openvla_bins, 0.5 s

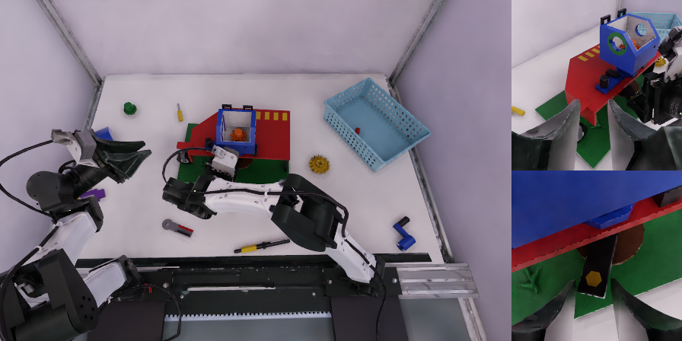R -85 1 852, 29 -63 72, 93 37 -5, 33. L -274 -53 688, 76 -62 19, 64 68 -36, 24. Camera 837, 1 -47 -88

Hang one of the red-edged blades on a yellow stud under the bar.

126 131 125 129 127 128 100 128 128 128 128 128 128 69
